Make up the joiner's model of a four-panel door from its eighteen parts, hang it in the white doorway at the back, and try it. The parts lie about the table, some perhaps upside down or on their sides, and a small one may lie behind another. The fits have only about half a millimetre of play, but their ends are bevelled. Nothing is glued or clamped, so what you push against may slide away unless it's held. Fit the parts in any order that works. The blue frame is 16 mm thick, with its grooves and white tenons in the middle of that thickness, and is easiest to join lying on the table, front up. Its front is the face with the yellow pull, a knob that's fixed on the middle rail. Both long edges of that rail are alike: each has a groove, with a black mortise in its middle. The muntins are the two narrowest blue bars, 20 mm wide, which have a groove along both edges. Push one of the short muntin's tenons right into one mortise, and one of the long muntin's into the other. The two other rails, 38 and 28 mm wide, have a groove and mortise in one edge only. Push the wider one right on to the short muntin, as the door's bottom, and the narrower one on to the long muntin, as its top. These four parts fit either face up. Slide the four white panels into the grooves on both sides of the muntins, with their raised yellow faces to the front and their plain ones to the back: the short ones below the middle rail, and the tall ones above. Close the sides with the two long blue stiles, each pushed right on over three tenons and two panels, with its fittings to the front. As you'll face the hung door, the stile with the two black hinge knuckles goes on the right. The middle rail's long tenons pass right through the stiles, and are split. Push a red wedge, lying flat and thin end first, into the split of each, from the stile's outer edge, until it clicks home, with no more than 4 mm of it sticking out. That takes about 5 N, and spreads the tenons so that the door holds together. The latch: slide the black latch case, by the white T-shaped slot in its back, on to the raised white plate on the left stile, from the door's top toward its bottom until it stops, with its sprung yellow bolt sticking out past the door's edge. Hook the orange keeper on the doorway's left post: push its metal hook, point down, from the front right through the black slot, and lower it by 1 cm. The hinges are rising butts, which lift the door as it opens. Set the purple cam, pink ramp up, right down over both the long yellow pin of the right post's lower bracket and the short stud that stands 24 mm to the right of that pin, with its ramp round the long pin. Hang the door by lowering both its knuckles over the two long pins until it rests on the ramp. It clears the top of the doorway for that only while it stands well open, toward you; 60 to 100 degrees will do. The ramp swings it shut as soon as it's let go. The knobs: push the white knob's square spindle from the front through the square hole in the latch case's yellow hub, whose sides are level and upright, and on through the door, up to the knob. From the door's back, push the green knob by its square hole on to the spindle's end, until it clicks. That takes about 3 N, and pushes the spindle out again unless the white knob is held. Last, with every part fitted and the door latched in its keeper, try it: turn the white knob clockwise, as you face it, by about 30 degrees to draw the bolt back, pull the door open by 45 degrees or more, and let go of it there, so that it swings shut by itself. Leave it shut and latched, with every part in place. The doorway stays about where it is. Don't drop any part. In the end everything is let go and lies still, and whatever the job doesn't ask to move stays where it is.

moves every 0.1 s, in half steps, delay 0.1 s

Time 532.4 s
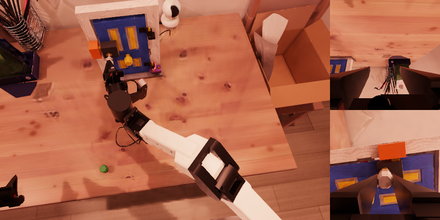C566 R454644354467498594513401502024 L394647264488563576401500484056

R496500514
R497502515
R496502514
R496500509
R498502505
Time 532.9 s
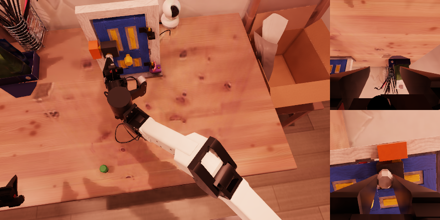C566 R454644357467498595513401502024 L394647264488563576401500484056

hold
hold
L517516511494498492482
L533532523484494483482
L543544530478488480490
